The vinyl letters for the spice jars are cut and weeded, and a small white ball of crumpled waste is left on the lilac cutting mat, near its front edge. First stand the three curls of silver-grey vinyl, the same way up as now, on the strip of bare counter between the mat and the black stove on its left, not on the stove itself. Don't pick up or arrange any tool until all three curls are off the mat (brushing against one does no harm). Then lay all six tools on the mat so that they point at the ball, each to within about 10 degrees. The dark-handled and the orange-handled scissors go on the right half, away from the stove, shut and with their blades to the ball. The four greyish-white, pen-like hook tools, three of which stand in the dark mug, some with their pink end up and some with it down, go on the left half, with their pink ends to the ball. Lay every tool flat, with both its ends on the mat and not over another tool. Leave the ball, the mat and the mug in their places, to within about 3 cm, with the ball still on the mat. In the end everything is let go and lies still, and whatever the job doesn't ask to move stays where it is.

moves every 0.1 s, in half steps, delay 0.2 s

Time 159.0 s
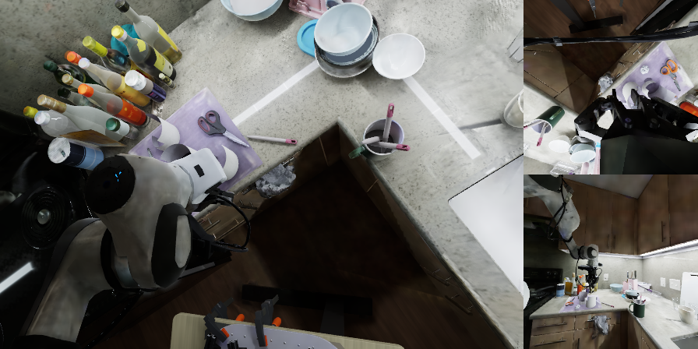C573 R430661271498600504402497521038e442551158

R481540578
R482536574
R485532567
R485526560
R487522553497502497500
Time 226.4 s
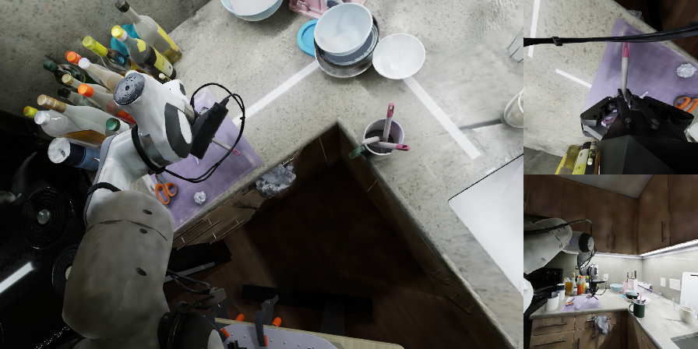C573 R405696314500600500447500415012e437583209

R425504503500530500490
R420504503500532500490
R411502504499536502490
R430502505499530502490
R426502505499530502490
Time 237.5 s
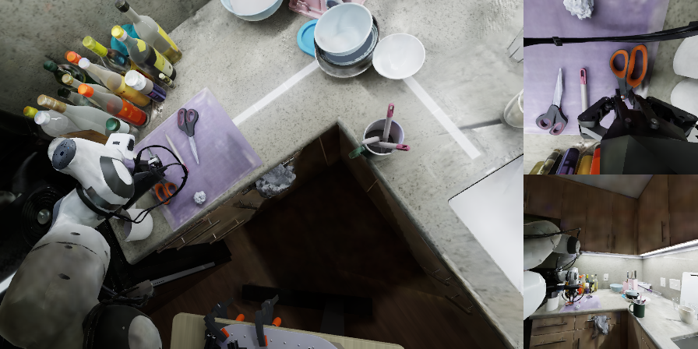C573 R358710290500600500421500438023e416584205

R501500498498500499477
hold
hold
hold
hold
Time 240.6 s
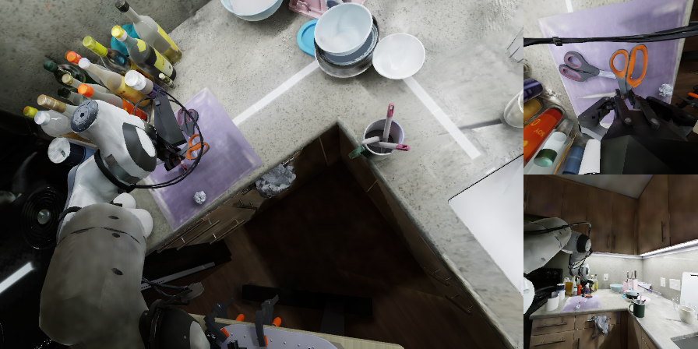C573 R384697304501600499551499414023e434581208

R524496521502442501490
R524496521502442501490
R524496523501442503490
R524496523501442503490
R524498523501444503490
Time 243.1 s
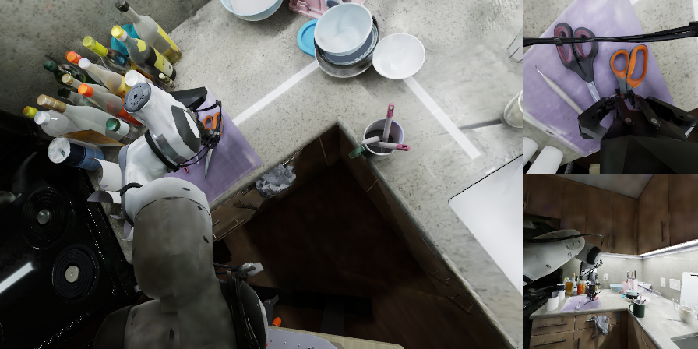C573 R403709314502600497600498501023e448594217

R483502507505500504490
R483502507505500504490
R485502505505502504490
R490500503
hold
hold
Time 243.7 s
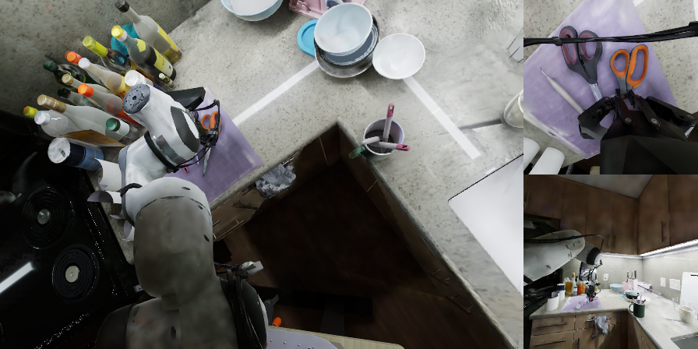C573 R401710315500600499600500501023e448594217

hold
R501500496
R502500494
R502500494
R502500494
R502500494
R502500494
R502500494
R502500494498500499514
R502498494498500499509
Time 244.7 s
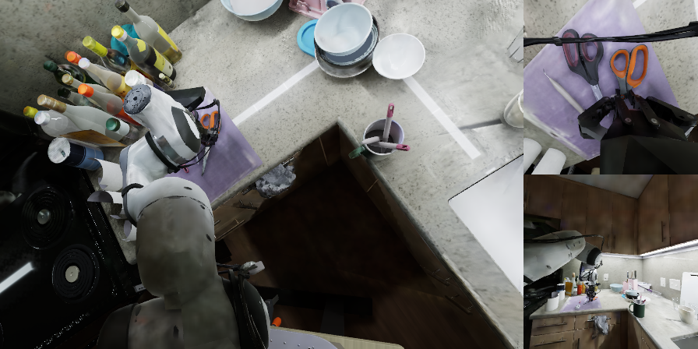C573 R401710315500600500600500500023e448595217

R502498494498500499509
R503494499
R508450501501502498500
R513406500501506498500
R539392499503520497500
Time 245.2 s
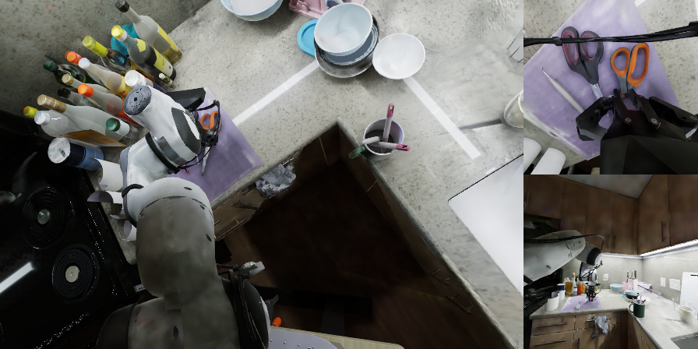C573 R401710315500600500600500500032e449593216

R562396493503534497500e524430456
R579424486503546497500e527434454
R587450482503550497500
R587466482504552499500
R581472487506552500500
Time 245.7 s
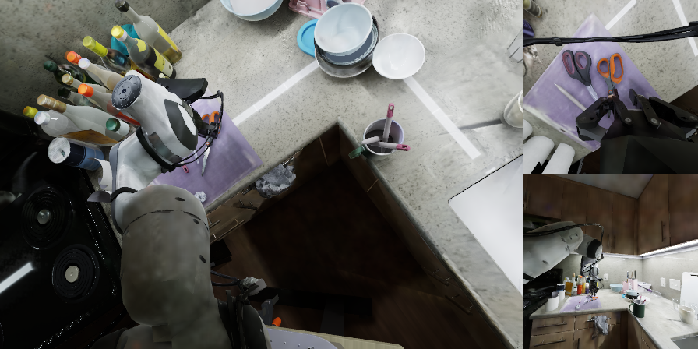C573 R411695316503600505598498481032e452585211

R580472490509554499500
R581468493509554499500
R581466493509554499500
R580464495509554499500
R582464496510554497500
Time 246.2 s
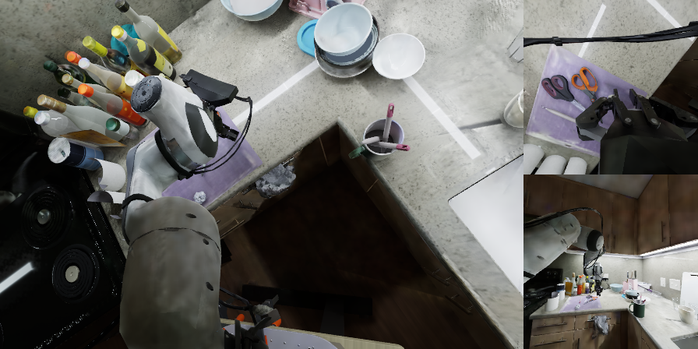C573 R427692315507599507586498450032e455578206

R580464497510554497500
R579464499508552496500
R579464499508552496500
R578464501506554496500
R579464499506554496500
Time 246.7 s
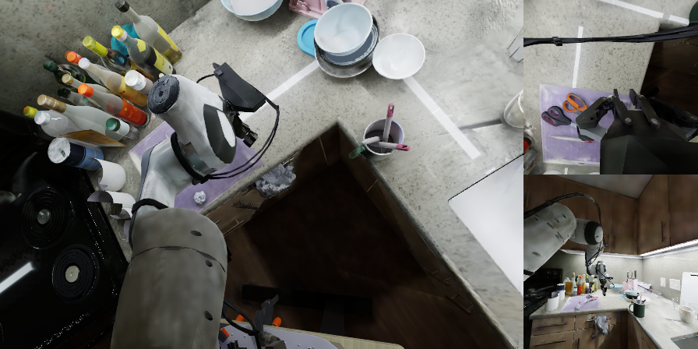C573 R444687314514599509565498424032e456574202

R577464498504554495500
R578464496502554494500
R577464498501554492500
R576462502501554492500
R574462507501554492500
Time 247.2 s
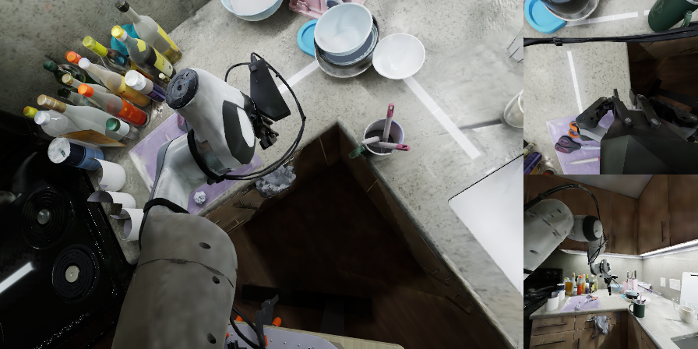C573 R460684313521597507536499407032e457572199

R574460512503552492500
R574462512501552492500
R574462514501554492500
R574464514498554493500
R572468517498554493500
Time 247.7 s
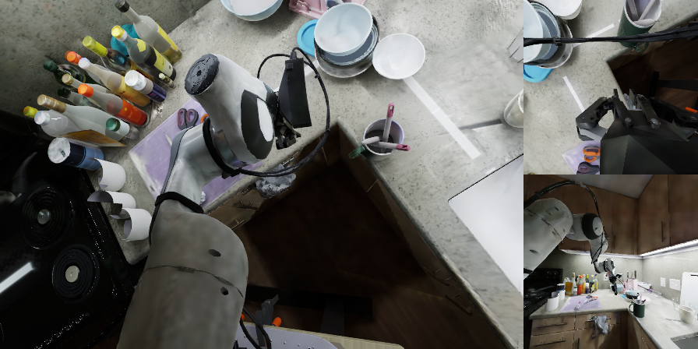C573 R477679311529596500504499400032e458572199

R571474521498554495500
R570478525496554494500
R569482527495552496500
R568482529495552496500
R570482529495554496500
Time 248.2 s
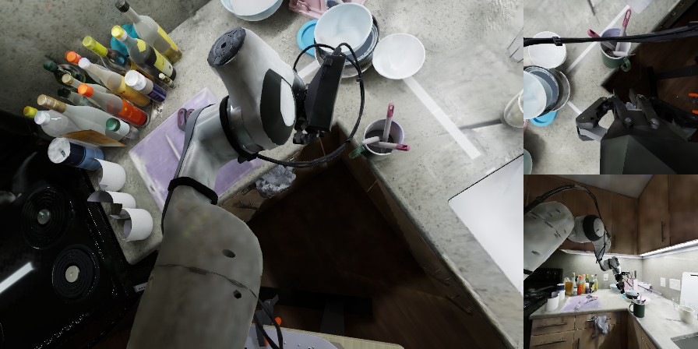C573 R493673309533594489470499404032e460575202

R570480529495554496500
R544488531496538499500
R537490532498534499500
R532490530498532499500
R530488528499532497500
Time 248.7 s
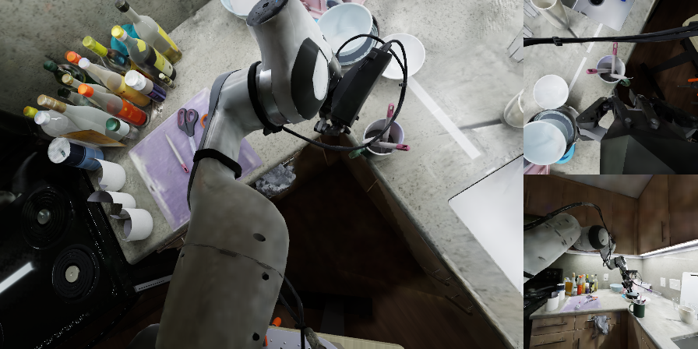C573 R507670309532592477444499417032e463584208

R520490528498524499500
R513494528498520499500
R508494526499518502500
R508494526500518500500
R506494524500516500500
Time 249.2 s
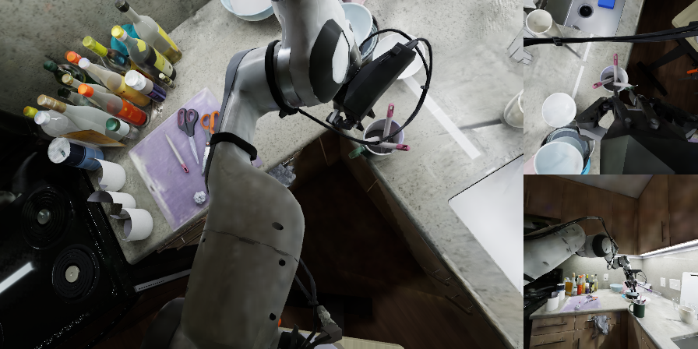C573 R514668309531591471432500427032e465592213

R505494523500514500500
R503496522499512502500
R501496522499512502500
R498498523501510503500
R494500523503506503500
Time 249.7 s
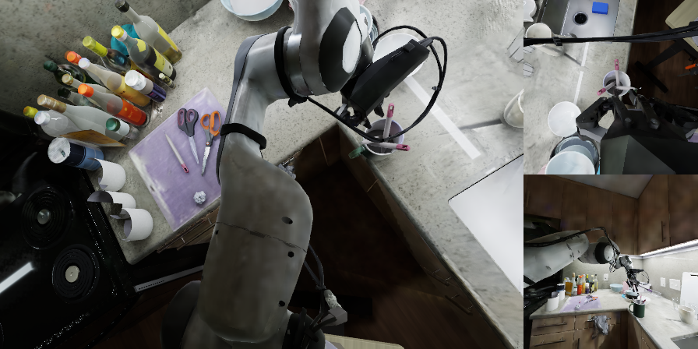C573 R519667309529590467426500433032e466600217

R487502523
R482502519
R481498517
R480498514
R481496512
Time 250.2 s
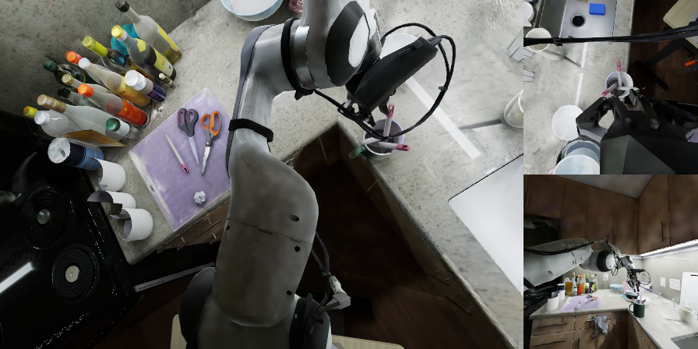C573 R520667310528590467423500436032e467609220

R486494514
R496484518
R502474518507498498500
R507466515507500498500
R507470511507500498500
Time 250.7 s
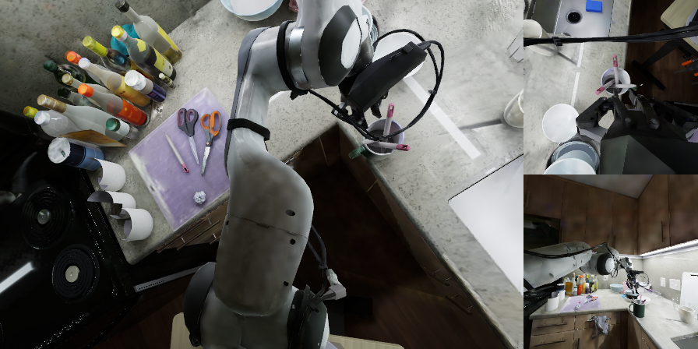C573 R517671311527589464424497435032e466613221

R506480506e501494498
R503496503
R503504499
R502504501e501490498
R503504499e501490498
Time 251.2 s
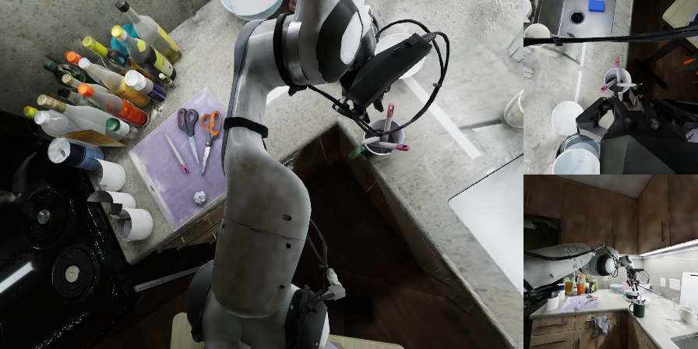C573 R517666312527590467424500435032e466614221

R503502497
R503502497
R502498494e499492497
R499496496
R497494497e496494501
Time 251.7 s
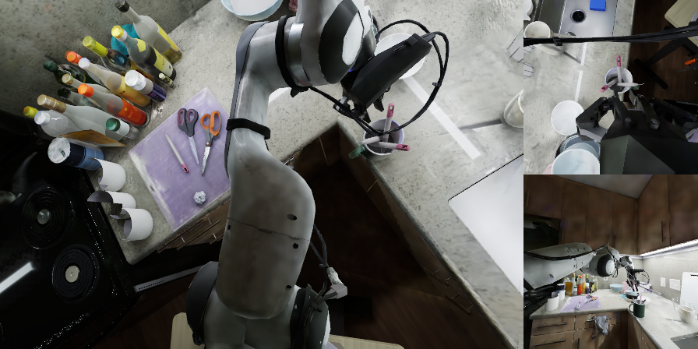C573 R518668312528590467424500435032e466613221

R499496497
hold
hold
hold
hold
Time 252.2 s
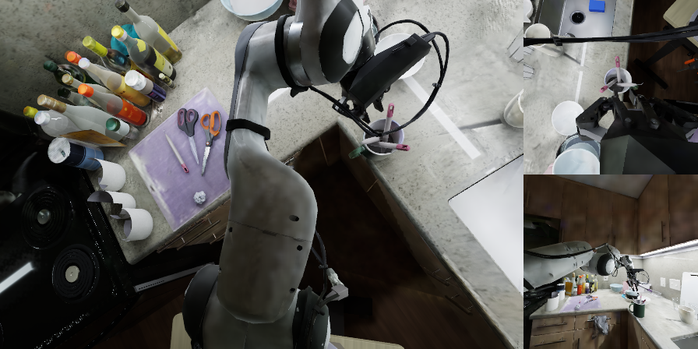C573 R517667312528590467424500435032e467611220

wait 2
R512504496500494500500
R518508479500486500500
R531512460498474499500
R526508450496476501500
R513500445493480502500
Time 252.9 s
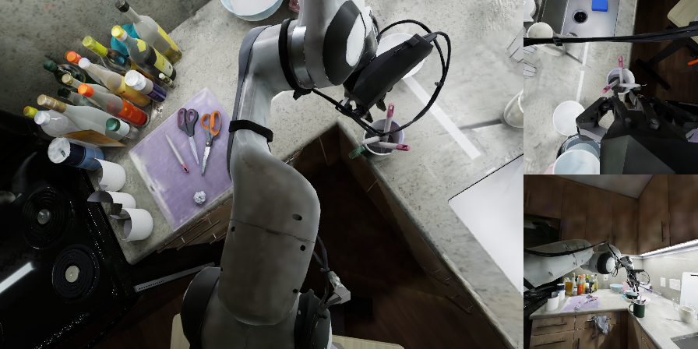C573 R521669313530591470426502432032e468606218

R518508432493474502500
R529516430495466502500
R531518432496466501500
R533524433495474502500
R525528443495480502500
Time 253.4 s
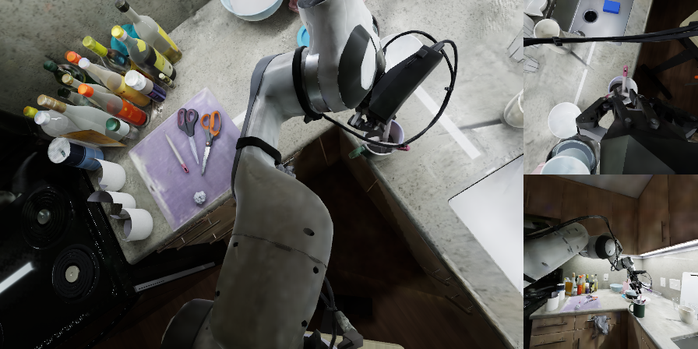C573 R526672306535590474437502422032e470590210

R521528454496484501500
R516524467497486501500
R515522476497490501500
R515516482499492502500
R515514486
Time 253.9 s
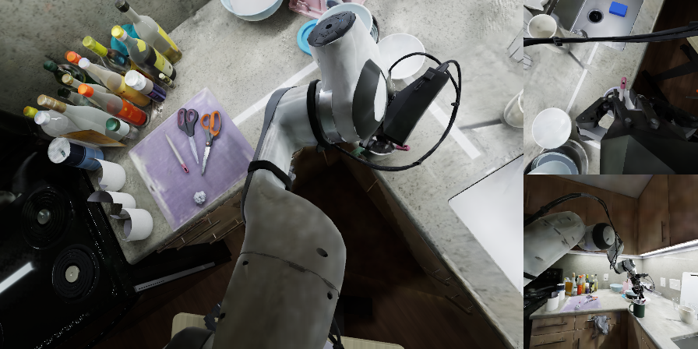C573 R530677298536590475443500418032e472583205

R515512488
R516512491
R516512491
R515510493
R515506495
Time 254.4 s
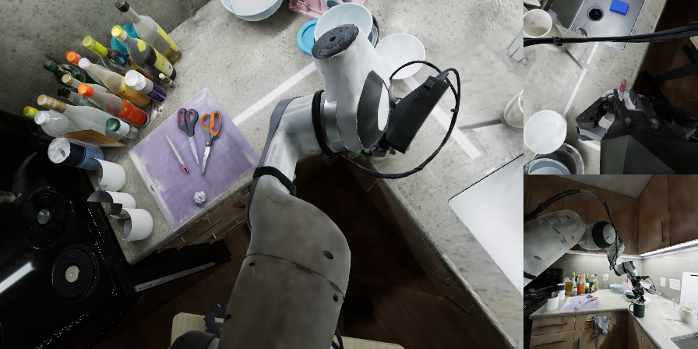C573 R531681297536590476444500417032e473583204

R514502497
R513500498
R511498498
R511498498
R509498499
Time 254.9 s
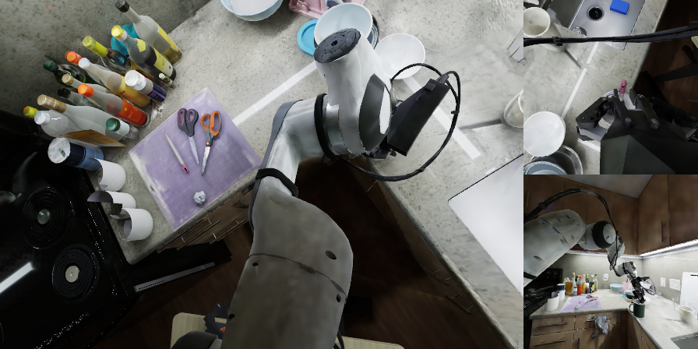C573 R531682296536590476445500417032e473583204

R505498498
hold
hold
hold
hold
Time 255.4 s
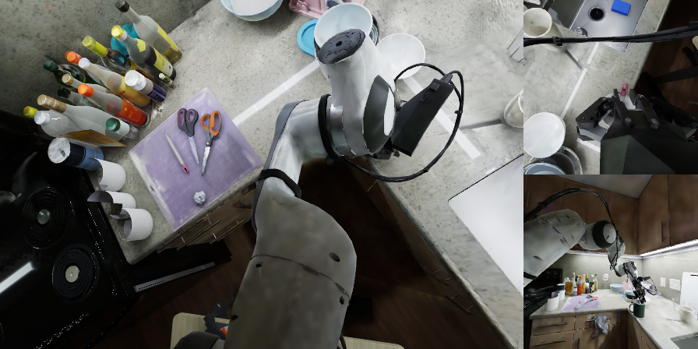C573 R533681296536590476446500416032e473583204

R498500499500502500468
R498500499500502500468
R498500499500502500472
R497500501500502500481
R497500501500502500488
R497500501500500500488
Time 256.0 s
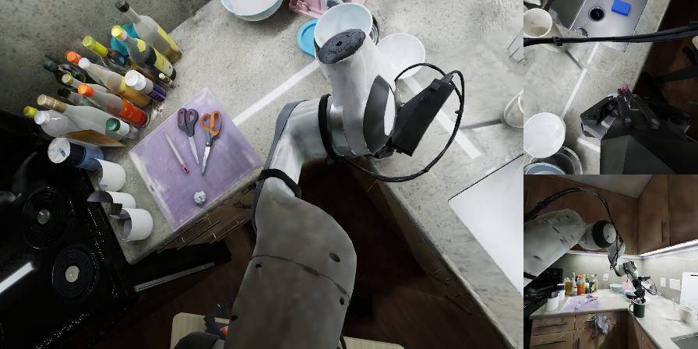C573 R533681296536590476446500416012e473582204

R497500501500502500488
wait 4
R517462487
R537422475
R546380466
R549354464
R533342474
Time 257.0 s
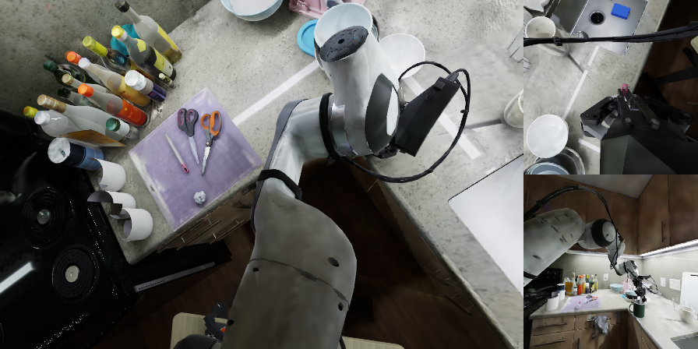C573 R536674294538590476444501417012e473580202

R516342485499496504490
R505394493496496505490
R498444499496496505490
R499488504496496505490
R499508504496496505490
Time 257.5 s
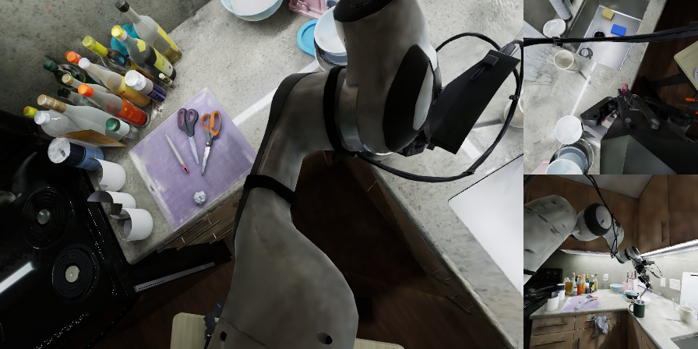C573 R540648290538589477444502417012e471573196

R501512504496496505490
R501510504496496505490
R502508507
R504504508
R504500506
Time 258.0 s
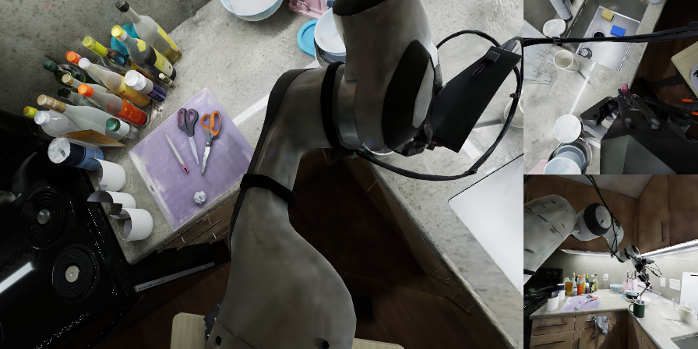C573 R540649290537589475445500416012e471573196

R505498504
R504498501
hold
hold
hold
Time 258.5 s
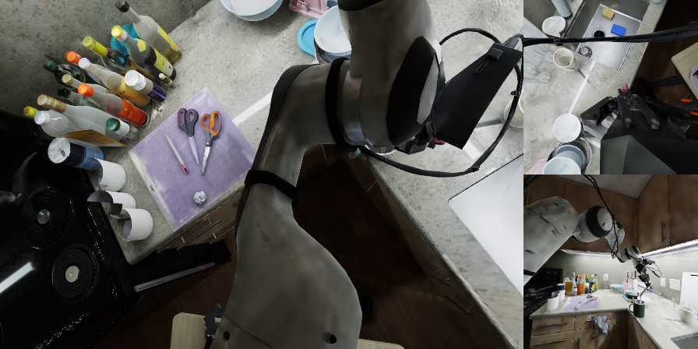C573 R541649291536590476445499416012e472575197

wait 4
R468500499503500503490
R439500499506500506490
R411500498507500509490
R421496491506502506490
R416494485509502505490
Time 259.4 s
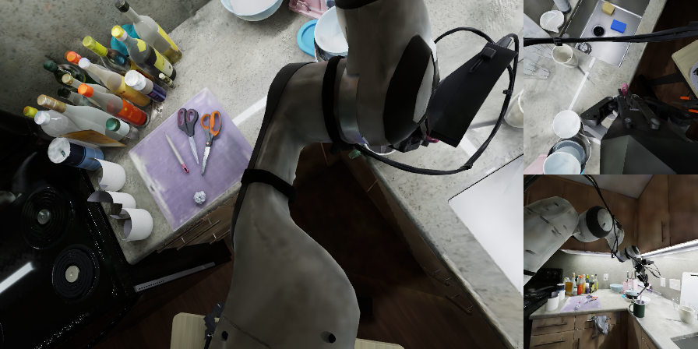C573 R535650293533592477446498416012e471574196

R412494483509504505490
R402496482511504506490
R419496484509504503490
R417498483509504503490
R415500482511504506490
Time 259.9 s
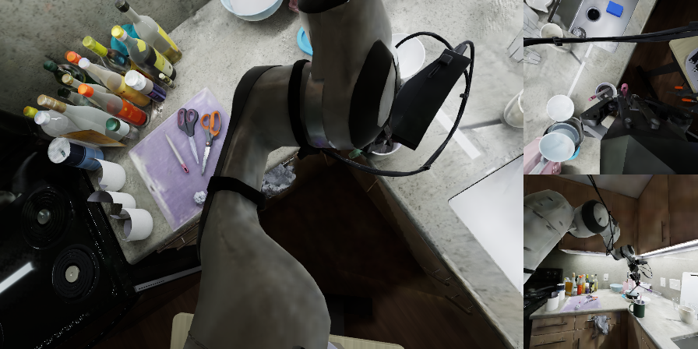C573 R519649294526595480447497416012e467570193

R406504483513504507490
R423504483509504503490
R420506480509504503490
R416510480511504504490
R407514481511504506490
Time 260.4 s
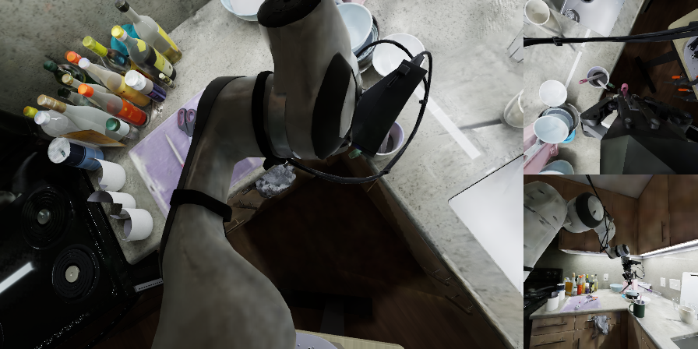C573 R504650294520597484447497415012e463565189

R424512481509504503490
R424516481509504503490
R422520481511504504490
R413524482511504506490
R429520479509504503490
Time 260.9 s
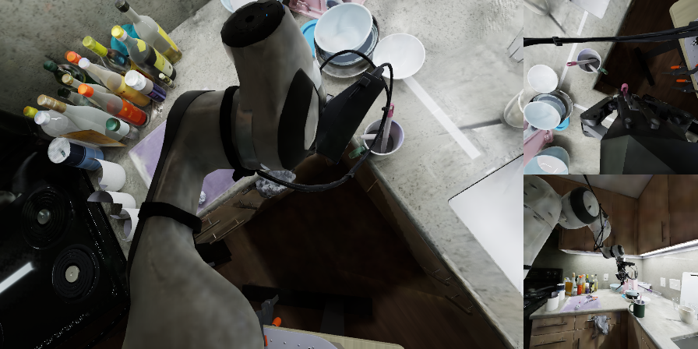C573 R488653294513598488447497415012e460562186

R426522480509506503490
R425526479511506504490
R416530480511506506490
R431526479509506503490
R429526479509506503490
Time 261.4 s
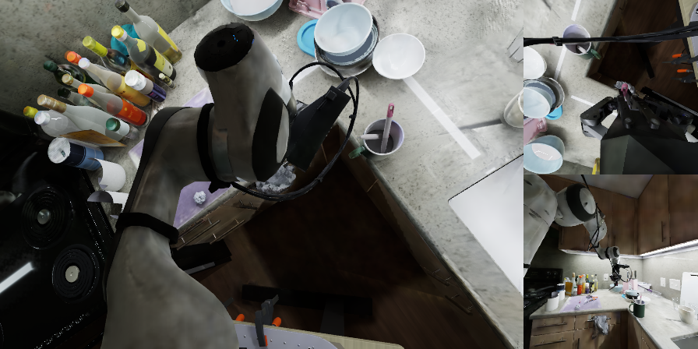C573 R473657295506600493448497415012e457561184

R426526480509506503490
R418530479511506506490
R433526478509506503490
R432526478509506503490
R429526479509506503490
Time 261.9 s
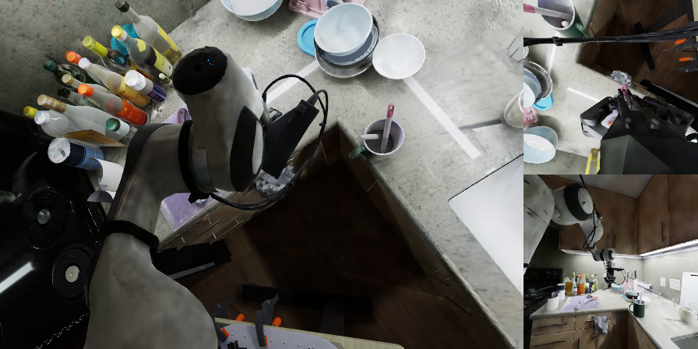C573 R458662295500600497448497415012e454560183

R420530480511506506490
R435524481509506503490
R433526478509506503490
R431526479509506503490
R422530481511506506490
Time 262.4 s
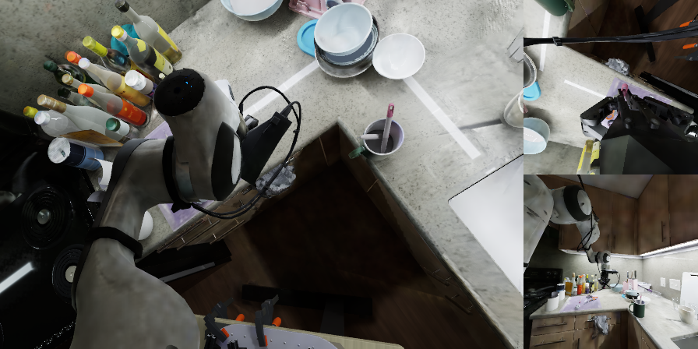C573 R443667295494600500448497415012e452559182

R435524479509506503490
R433526478509506503490
R430528481509506505490
R423532483511506506490
R438528482509506505490
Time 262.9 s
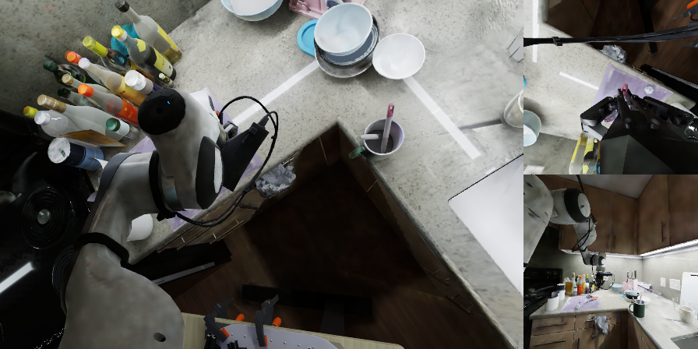C573 R429672295488599505448498415012e450559183

R434532483509506505490
R431534486508506507490
R421540489508506507490
R434536489506506506490
R431538490508504507490
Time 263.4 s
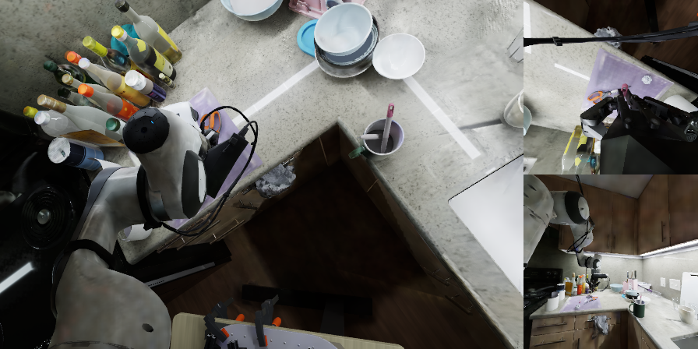C573 R414675294482598509448499415012e448560184

R429538491508504507490
R421540491509506510490
R434536489508506507490
R430536488508506507490
R428536489508504507490
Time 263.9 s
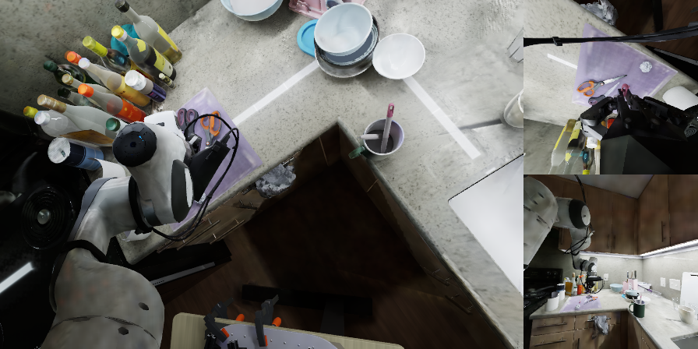C573 R399681295476596513448499415012e446562187

R419538490507504509490
R434534489506504506490
R432536488506506506490e476514519
R427536491507506509490
R420538492509504510490
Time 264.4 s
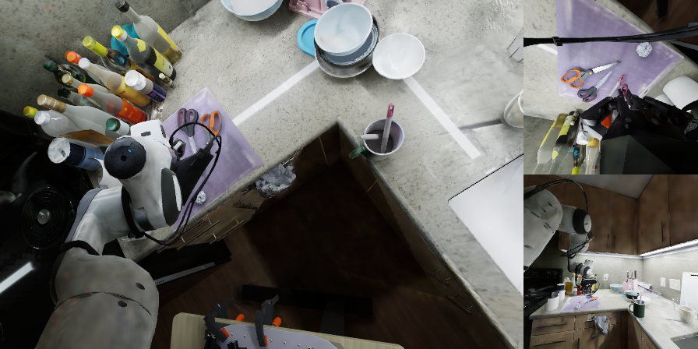C573 R385685294471594516448499414012e444565192

R434534493508504507490
R436540494508504507490
R433544497508504507490
R430548500508504507490
R447540500507504505490
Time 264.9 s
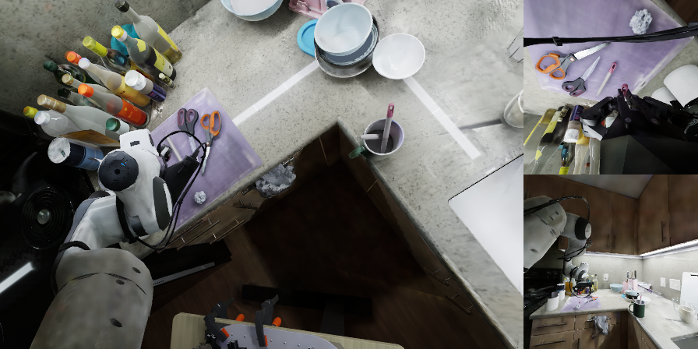C573 R371690293464591520448499415012e441569197

R465548502506504502490
R482552504504504501490
R492554506
R494546504
R497542503
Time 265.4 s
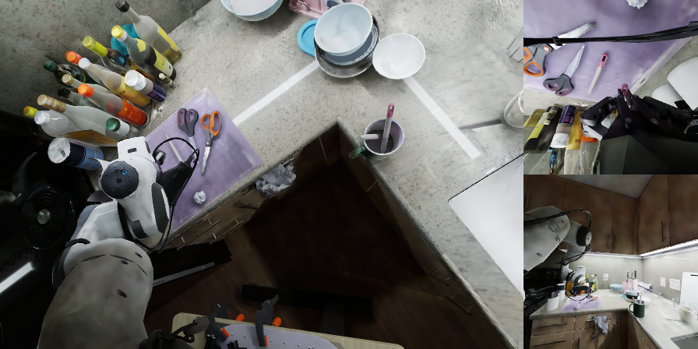C573 R363698293461589522447498415012e438574202

R499534502506502496490
R499530502506500496490
R502528501506500496490
R502526501506500496490
R502528501506500496490
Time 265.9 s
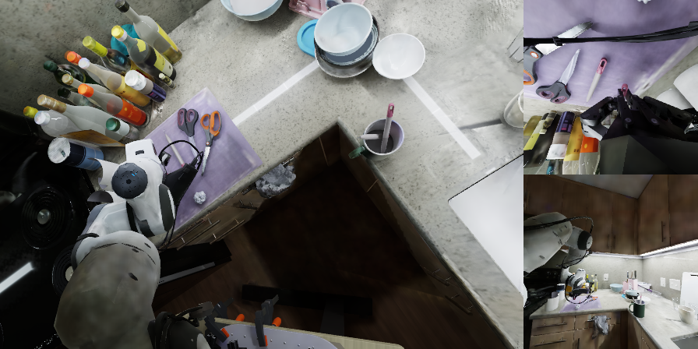C573 R362704293461589522446497416012e437577205

R502528501506500496490
R503522499506500496490
R503516499506500496490
R503510499506498496490
R503506499506498496490
